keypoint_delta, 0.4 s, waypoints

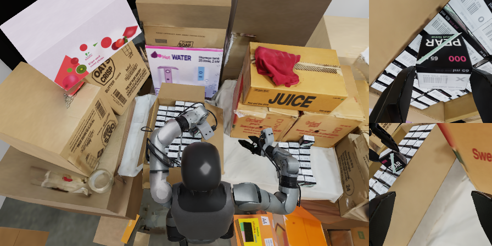R 252 898 399, -67 38 64, 72 54 44, 75. L 31 923 473, -11 99 13, -80 -1 -59, 54. Camera 1077, -2 88 47, 100 2 0

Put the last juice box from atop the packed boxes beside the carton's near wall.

R500500500497498496503503501 L500500500520500515480500485
